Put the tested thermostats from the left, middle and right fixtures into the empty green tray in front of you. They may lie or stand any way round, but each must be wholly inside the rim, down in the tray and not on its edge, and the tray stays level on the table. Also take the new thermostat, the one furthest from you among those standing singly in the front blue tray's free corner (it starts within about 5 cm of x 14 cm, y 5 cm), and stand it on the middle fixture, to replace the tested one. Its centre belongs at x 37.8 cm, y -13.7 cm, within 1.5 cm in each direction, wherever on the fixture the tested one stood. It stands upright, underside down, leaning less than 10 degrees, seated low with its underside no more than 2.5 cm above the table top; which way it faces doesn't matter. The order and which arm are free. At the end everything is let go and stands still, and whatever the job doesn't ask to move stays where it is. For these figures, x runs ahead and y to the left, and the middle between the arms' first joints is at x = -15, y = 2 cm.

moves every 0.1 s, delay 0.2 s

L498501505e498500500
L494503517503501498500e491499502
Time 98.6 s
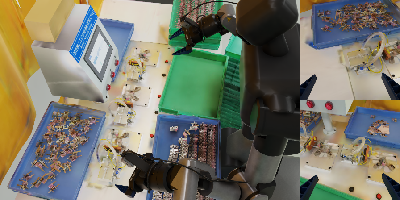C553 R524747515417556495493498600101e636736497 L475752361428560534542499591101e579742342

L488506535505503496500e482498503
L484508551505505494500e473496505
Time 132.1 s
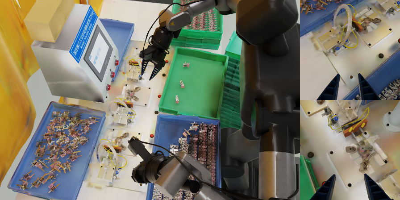C553 R494770488463582456424500565045e580694536 L487756368457579544571500570028e572702304

done
